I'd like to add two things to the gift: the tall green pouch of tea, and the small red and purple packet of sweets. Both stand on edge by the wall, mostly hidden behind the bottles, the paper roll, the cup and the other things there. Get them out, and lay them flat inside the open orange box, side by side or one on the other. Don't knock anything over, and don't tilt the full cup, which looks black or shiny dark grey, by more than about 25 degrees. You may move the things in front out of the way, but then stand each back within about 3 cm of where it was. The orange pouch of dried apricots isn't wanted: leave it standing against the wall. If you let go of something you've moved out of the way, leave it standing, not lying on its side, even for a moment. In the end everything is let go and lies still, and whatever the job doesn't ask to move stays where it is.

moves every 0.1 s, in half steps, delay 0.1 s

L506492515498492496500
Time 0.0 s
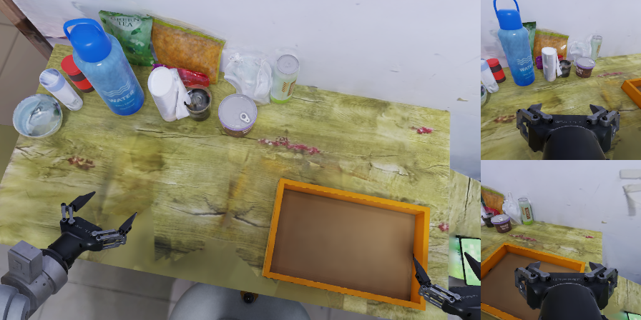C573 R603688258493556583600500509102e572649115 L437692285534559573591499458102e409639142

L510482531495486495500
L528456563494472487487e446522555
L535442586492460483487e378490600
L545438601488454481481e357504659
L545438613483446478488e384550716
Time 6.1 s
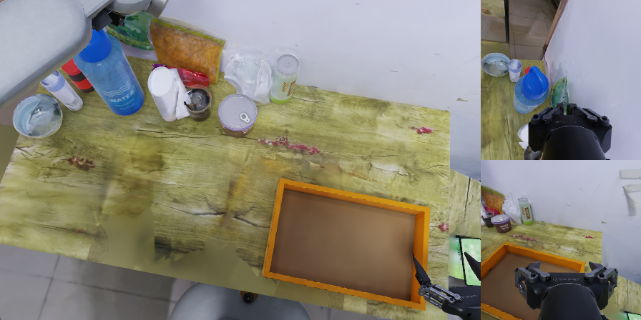C573 R603688258493556583600500509102e572649115 L447646368471579553542460582012e397593273

L540480453508518497490
L521494475504510498490e486488486
L511500489e495488493
L501504494
L501508492
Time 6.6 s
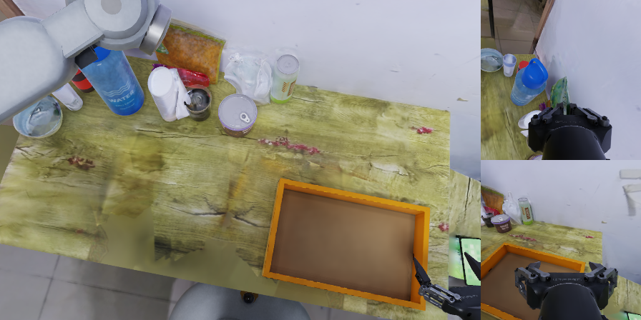C573 R603688258493556583600500509102e572649115 L452642363477577559547456576012e392592268

L501506492
L501506492
L501506496
L502504498
hold
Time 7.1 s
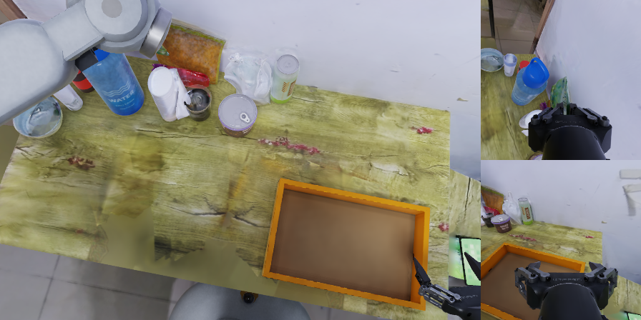C573 R603688258493556583600500509102e572649115 L452643362477578559547456576012e391592268

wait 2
L516500486500504498490
L533496472499508494490
L564488448502516486490
L586482433506520481490
L603486419505526479490
L610492412505528477490
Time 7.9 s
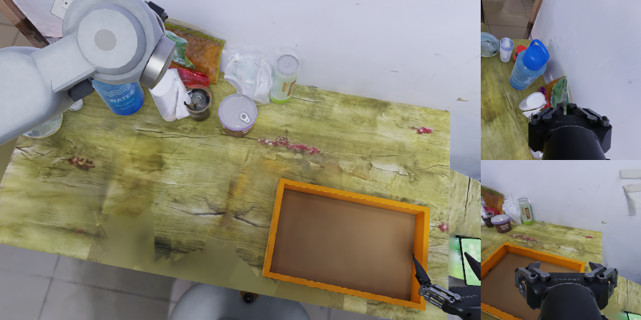C573 R603688258493556583600500509102e572649115 L468641349495579562551449569012e388595264

L608498410505530475490e481546480
L608504410505530475490e484558482
L605514408505530473490
L605518408507532473490
L599528409507532475490
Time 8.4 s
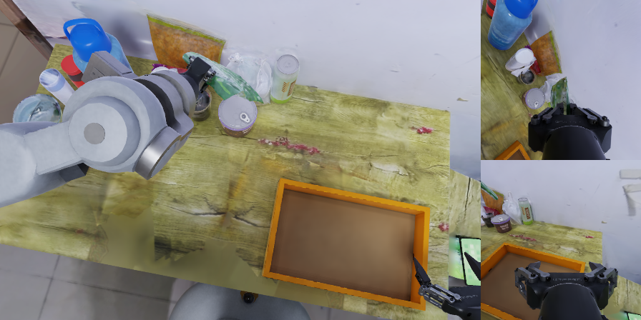C573 R603688258493556583600500509102e572649115 L495644327530573562553434552012e384605259

L599534409507532475490e491574473
L597546407507534473490e492586467
L597552409504534471490
L588560412505532473490
L584566417507532473490
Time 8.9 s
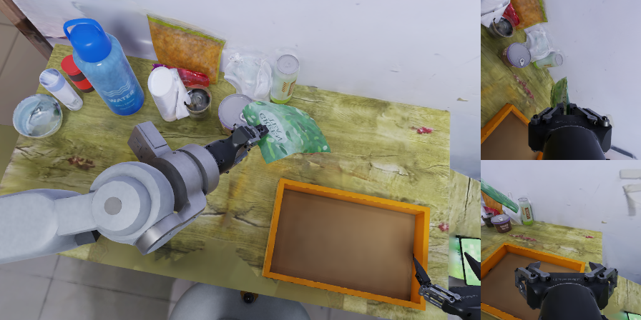C573 R603688258493556583600500509102e572649115 L520655305563557553548418532012e382620251

L580580415505532475490e502568466
L577588422503532475490e512578470
L571596437503530473490
L563602444505528475490
L559614444503526477490
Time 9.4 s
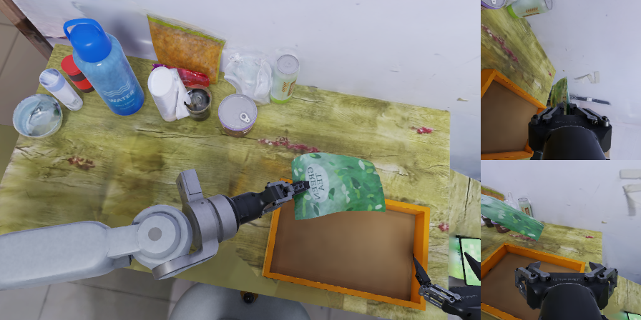C573 R603688258493556583600500509102e572649115 L541673284588535532532406513012e385636246

L558618446503526477490
L556622449505526479490e557590487
L555626453506526481490e569594485
L548622468502520486490
L540618485503512490490
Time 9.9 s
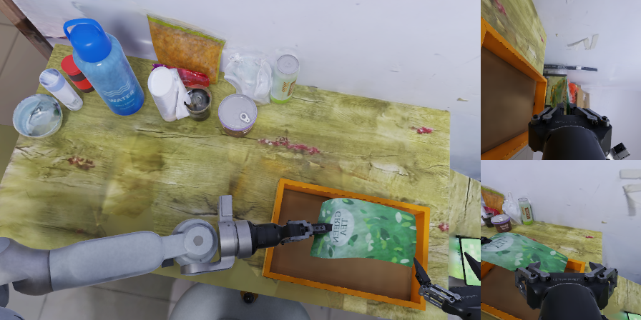C573 R603688258493556583600500509102e572649115 L557698269599514510513401502012e398655244

L526600497501506496490
L517584504
L505562509e524526485
L501548504e518522482
L495530507498498514515
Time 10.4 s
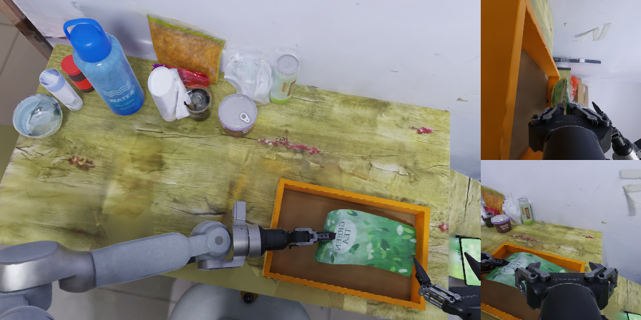C573 R603688258493556583600500509102e572649115 L561716267599511507511401501012e408664244

L495514509498498529515
L496500502499500538522
L499500496497500543514
L499508496498502545517
L497514494498502545511
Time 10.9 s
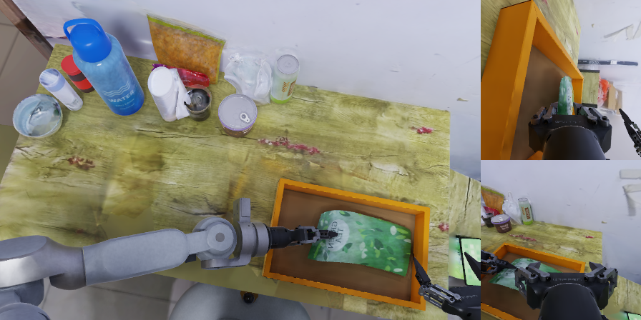C573 R603688258493556583600500509102e572649115 L558723268588548507547412504038e407661247

L498518496498500545516e533510522
L499518490495502543511e545518521
L489504495497502527509
L474496501500500512500
L461498497
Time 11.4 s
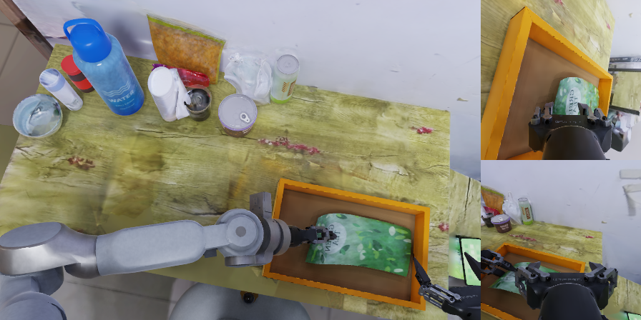C573 R603688258493556583600500509102e572649115 L555727268570571505571430505054e412662251

L463494497
L479496495
L491500495
L499500496
hold
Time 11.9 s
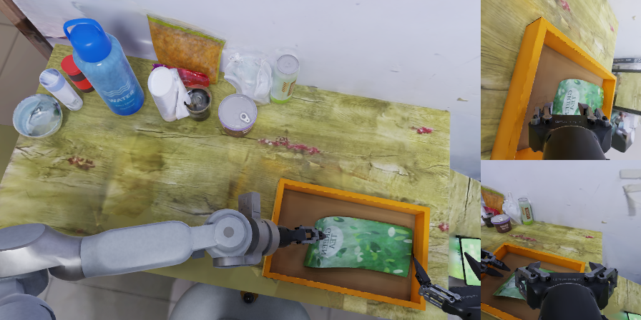C573 R603688258493556583600500509102e572649115 L549726268569572506572431506055e407658251

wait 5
L496476501
L492454501
L484426520502496502494
L473416538501494504494
L458426570501488508492
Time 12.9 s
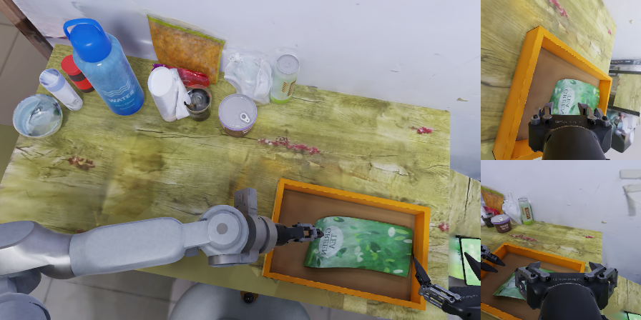C573 R603688258493556583600500509102e572649115 L545715270567574506574433509051e404655252

L446448596502484514495e485478508
L436462613502478516495e489484507
L432466619500474516500
L425472626501470520495
L422474631501466520500
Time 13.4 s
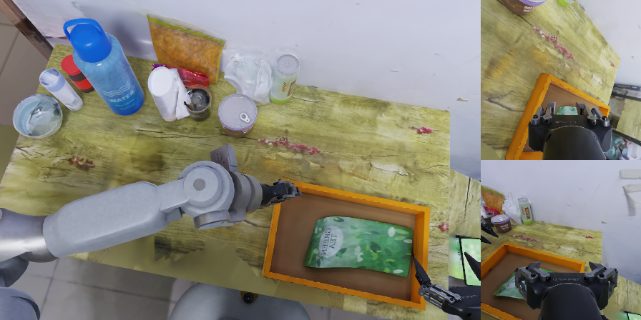C573 R603688258493556583600500509102e572649115 L529705295553583517580444524044e401649256

L421476629501462520495
L420478629501460522500e522494528
L421476627499458522495e533494536
L423478627499454522500
L420478629501448526495
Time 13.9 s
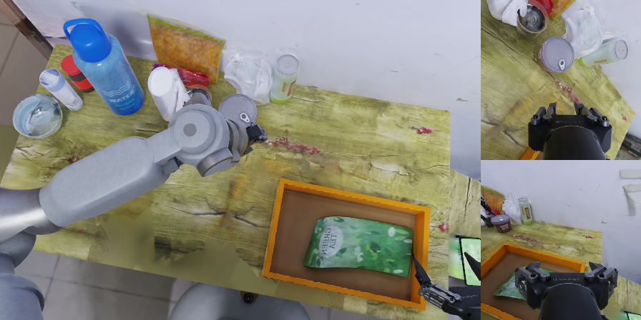C573 R603688258493556583600500509102e572649115 L510698325527591531576460552037e407644265

L419482623501446526500
L422486617501444526500e550454562
L419488613501442526500e549426570
L421488609503444526500
L418492605503444526500
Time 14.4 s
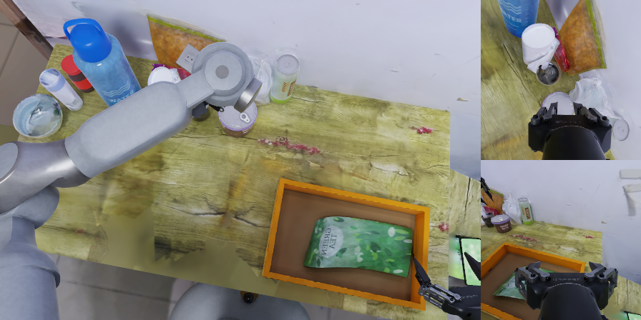C573 R603688258493556583600500509102e572649115 L492694353490592537550472582034e420633279

L423514594497452525495e572418555
L424528588493462523495e580454540
L430550571486474516500
L439564558481484510500
L449556543485490508500
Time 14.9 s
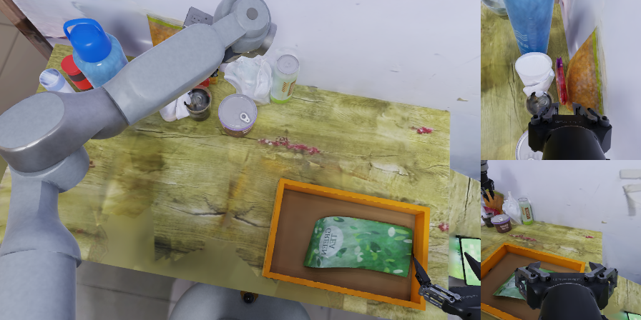C573 R603688258493556583600500509102e572649115 L479702372468592524531486594030e435621289

L461546525489492505500
L477522513494494503500
L489508505
L494500503
hold
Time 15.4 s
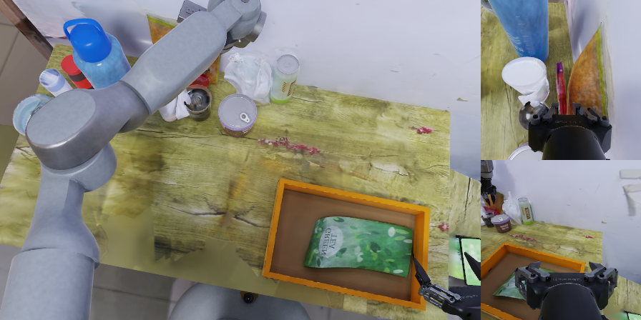C573 R603688258493556583600500509102e572649115 L475708375465592518529492595030e443623290

hold
hold
hold
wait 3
L492518503
L486536504
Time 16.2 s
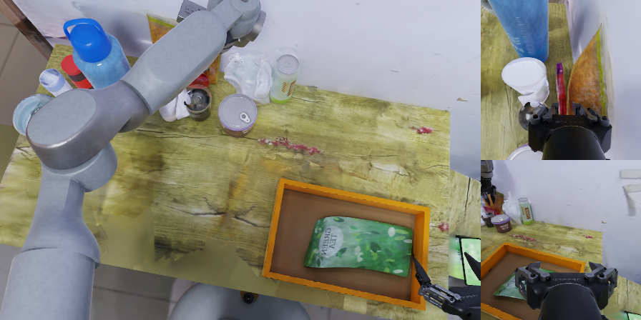C573 R603688258493556583600500509102e572649115 L474708376465592519528491596030e444624290

L480550501
L480552501
L480546501
L480542499
L488526500500498500470
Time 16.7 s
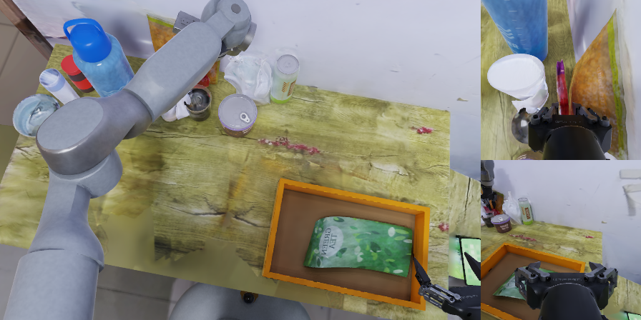C573 R603688258493556583600500509102e572649115 L470719376465592518528492596030e444627289

L496512499500498500470
L502502500500500500480
L500502500500500500485
L500502500500500500486
L500502498500500500486
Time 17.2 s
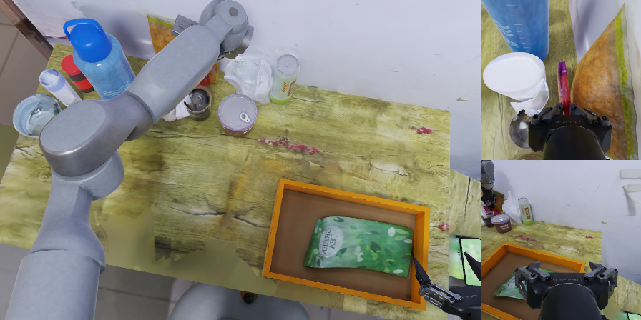C573 R603688258493556583600500509102e572649115 L469720376465592518527491596014e444627289

L500502498500500500486
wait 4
L504482499
L506462501
L515430508504502499490
L520408512508504497490
L529390506515510494490
L538380501521514491490
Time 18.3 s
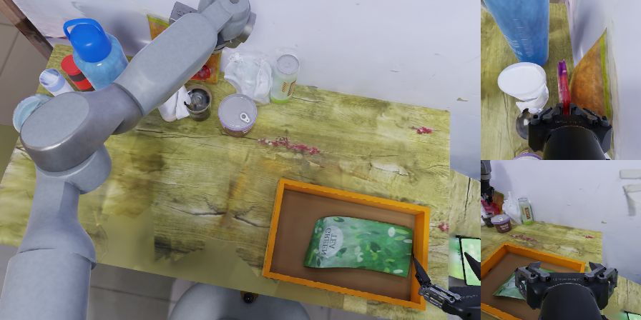C573 R603688258493556583600500509102e572649115 L471704376466592522528487595014e437622289

L556386481523526489490
L566396463523534489490
L562424452519534490490
L561440454517532492490
L544460464511524495490e462476487
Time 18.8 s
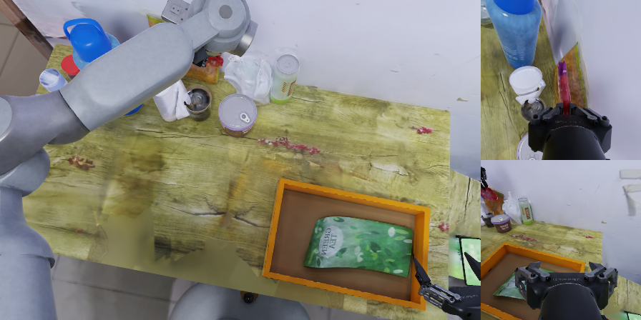C573 R603688258493556583600500509102e572649115 L482683369482588544546469583014e420616285

L531474472508518497490e473476493
L513484488504510499490
L507492495
L504494501
L502494502
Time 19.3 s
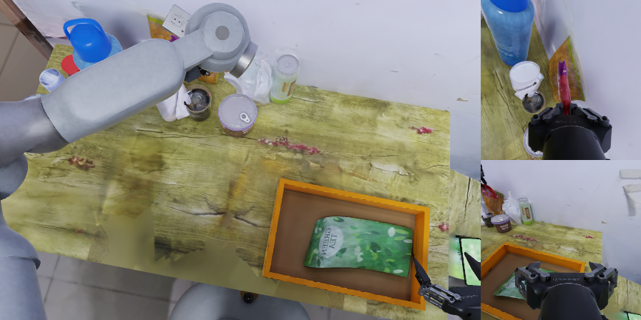C573 R603688258493556583600500509102e572649115 L485681365486587547552466578014e415614284

L502494502
L502496502
hold
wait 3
L512502482502504498490
L522502465505510493490
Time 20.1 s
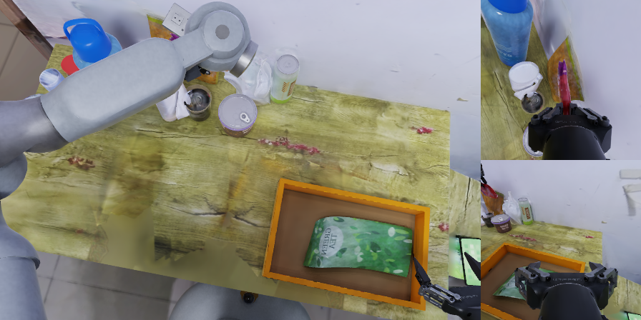C573 R603688258493556583600500509102e572649115 L486680365487587548553465577014e413614282

L543508428508520487490
L558510402510528483490
L574514380510536481490
L577514375512538480490
L577516371512540480490e451552444
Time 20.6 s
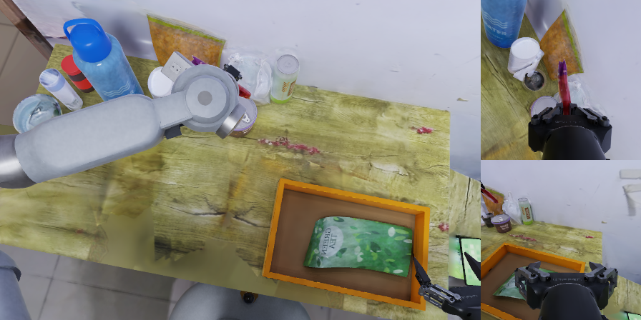C573 R603688258493556583600500509102e572649115 L499683343512582556563450559014e402620273

L577516371512540480490e454556441
L575520372509540479490
L575520374512540480490
L569526374510540483490
L570532368508542483490e473534449
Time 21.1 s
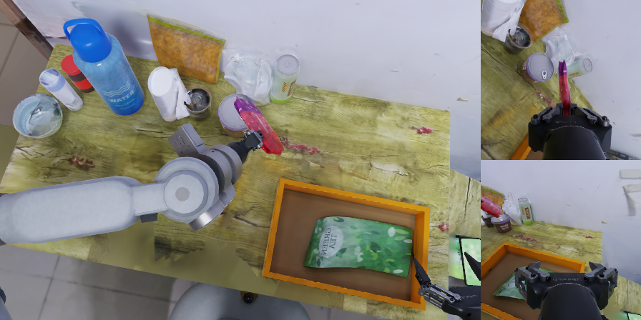C573 R603688258493556583600500509102e572649115 L518687313546570554569433528014e392629261

L565536375508542483490e478536450
L563540377508542483490
L560544382508542485490
L560552382506544487490
L555562392507542489490
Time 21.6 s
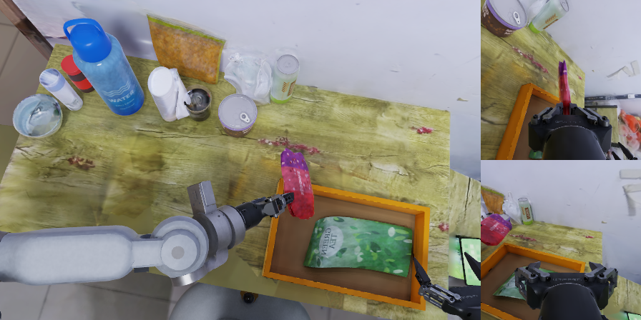C573 R603688258493556583600500509102e572649115 L536695282575556535561421495014e389636252

L550570403507540491490e518548486
L537584427505530495490e524552485
L527592456503520496490
L512588484502510500490
L500582502
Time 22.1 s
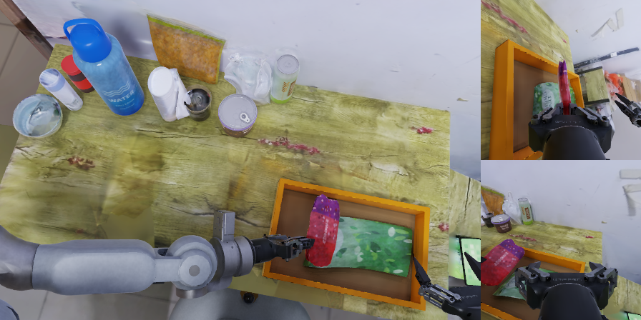C573 R603688258493556583600500509102e572649115 L546712264585549517552418476013e394646251

L497564508
L495554507e508524485
L494534503498498516519e509516495
L498518500494498529519
L497518494491500541529
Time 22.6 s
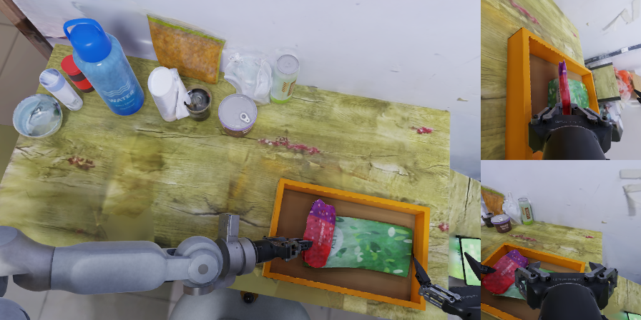C573 R603688258493556583600500509102e572649115 L544723265578560517562425479027e400651252

L507510489492502545518
L507510493492502545523
L505516493492500545516e588534539
L498514496493500539518e578530528
L492512501494500531510
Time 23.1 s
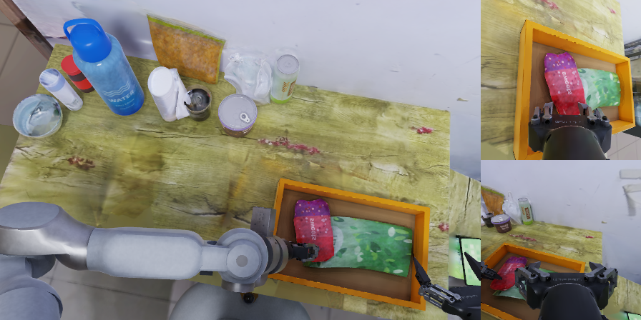C573 R603688258493556583600500509102e572649115 L544727261549587509587453483059e413655261

L477500507498498518506
L472486505501498508500
L480486501
L496490499
L500498500
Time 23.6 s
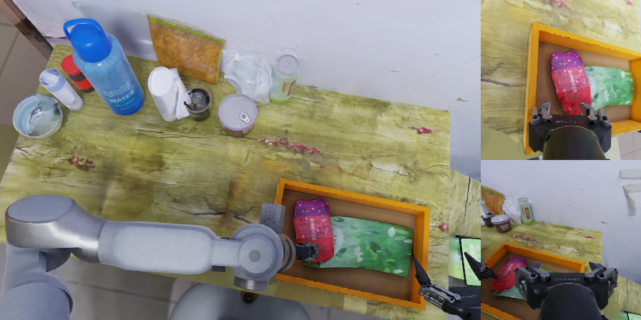C573 R603688258493556583600500509102e572649115 L540725262541591509591461483065e417655263

hold
hold
L492482501
L488462500
L472430504501496496512
L457410507503494492512
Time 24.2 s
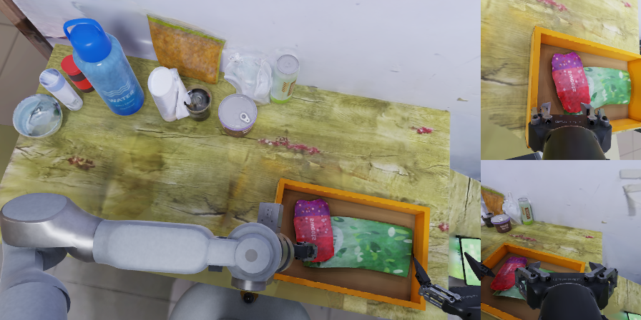C573 R603688258493556583600500509102e572649115 L537719262541591510591461485068e411651262

L434410520506490485517
L419418530507484479511
L407430532505482477515e363422408
L407434532507482477511e372406395
L417446529506482481513
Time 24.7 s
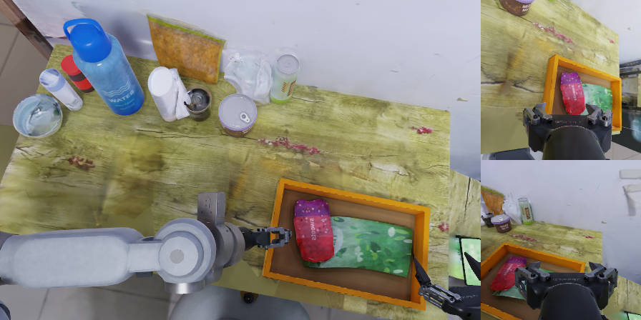C573 R603688258493556583600500509102e572649115 L516699271554581522584446495091e387634249

L429454525506484485508
L452468516505490489507
L467480510501494494500
L484490504
L494498501
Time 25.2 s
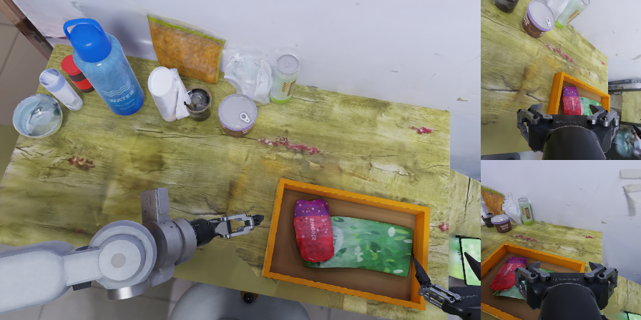C573 R603688258493556583600500509102e572649115 L505692276558576529579439500101e373616236

L501500494
L501500496
hold
hold
hold
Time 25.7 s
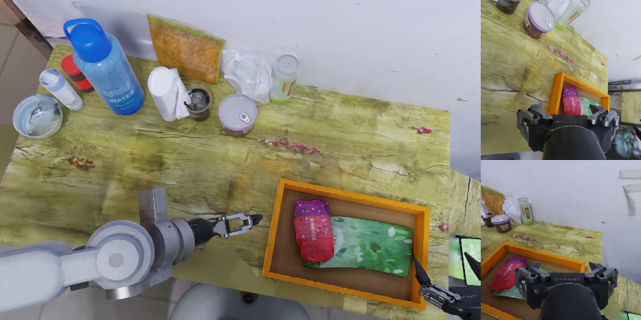C573 R603688258493556583600500509102e572649115 L505692275558576529579439500101e372615235

hold
hold
hold
hold
hold
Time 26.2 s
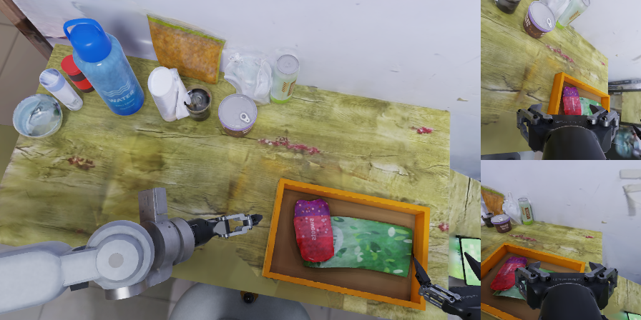C573 R603688258493556583600500509102e572649115 L505692275558576529579439500101e372615235

hold
hold
hold
hold
hold
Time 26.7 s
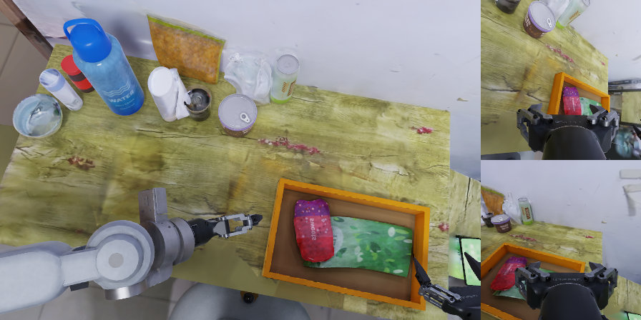C573 R603688258493556583600500509102e572649115 L505692275558576529579439500101e372615235

done
